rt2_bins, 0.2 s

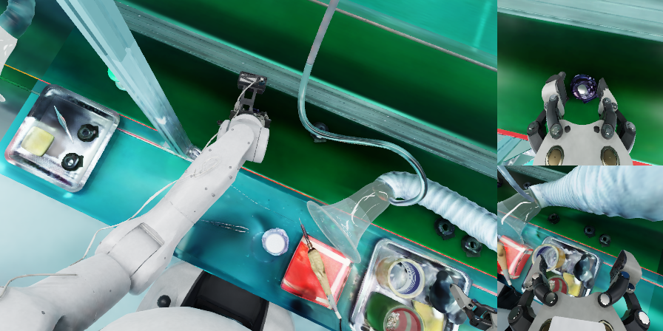R 349 -444 173, 73 32 -61, 38 -92 -2, 121. L 560 157 10, 57 15 -81, 20 -98 -4, 56. Camera 231 25 907, 20 9 -98, 40 -92 0

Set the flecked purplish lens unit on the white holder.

0 128 128 128 128 128 128 0 129 128 129 128 127 128 222
